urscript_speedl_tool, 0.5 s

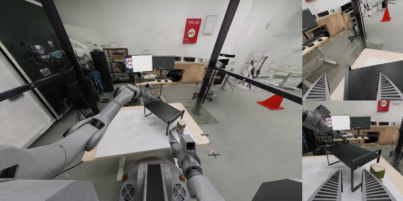R 144 455 348, -3 29 96, 100 0 3, 47. L 38 438 748, 54 51 67, 64 26 -72, 119. Base. Camera 673, 0 55 84, 100 0 0

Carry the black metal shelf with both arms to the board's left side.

speedl(in_tool([0.000, 0.000, 0.000, 0.00, 0.00, 0.00]), a=5) # right
rq_move(156) # right
speedl(in_tool([0.000, 0.000, 0.000, 0.00, 0.00, 0.00]), a=5) # left
rq_move(3) # left
set_base([0.051, 0.007, -0.014])
